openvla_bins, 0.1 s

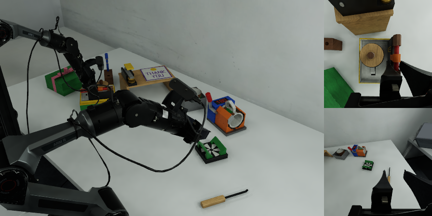R 89 50 796, 70 24 67, 53 45 -72, 49. L -272 -69 1310, 36 75 56, 20 53 -83, 28. Camera 738, -1 -84 -54

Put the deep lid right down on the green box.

128 128 128 128 128 128 127 125 120 123 128 128 128 72
